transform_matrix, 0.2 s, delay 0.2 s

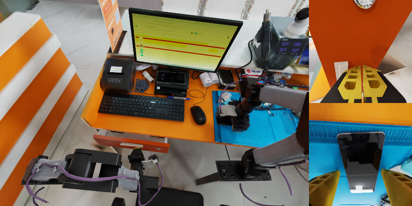R 234 -420 18, 2 0 -100, 100 -8 2, 88. L 120 48 -79, 93 -5 -36, -37 -17 -92, 0. Camera -84 -22 707, 52 -1 -86, -2 -100 1
right matrix: 0.083 0.996 0.023 0.234 0.997 -0.083 -0.001 -0.420 0.001 0.023 -1.000 0.018; gripper: 0.088
left matrix: 0.014 -0.365 0.931 0.120 -0.985 -0.166 -0.051 0.048 0.173 -0.916 -0.362 -0.079; gripper: 0.000

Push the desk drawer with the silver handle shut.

right matrix: 0.083 0.994 0.073 0.227 0.997 -0.083 -0.002 -0.418 0.004 0.073 -0.997 0.034
left matrix: 0.097 -0.284 0.954 0.159 -0.988 -0.140 0.059 0.063 0.117 -0.949 -0.294 -0.076
